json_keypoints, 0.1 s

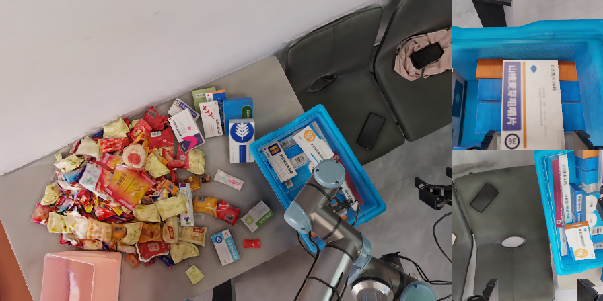R 374 -349 421, 49 1 -87, -1 100 1, 80. L 356 -123 133, -32 -6 -94, -20 98 1, 76. Camera 498 158 1248, 10 -4 -99, -29 -96 1
{"right": {"points": [314.7, -350.7, 525.6, 374.5, -399.1, 420.8, 373.4, -299.1, 421.7]}, "left": {"points": [394.5, -116.5, 246.2, 345.8, -76.1, 133.4, 365.5, -170.5, 132.3]}}

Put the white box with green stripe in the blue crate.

{"right": {"points": [314.7, -350.8, 525.6, 374.7, -399.2, 420.8, 373.4, -299.0, 421.8]}, "left": {"points": [389.4, -84.3, 292.7, 358.0, -38.5, 176.0, 354.7, -134.1, 178.6]}}
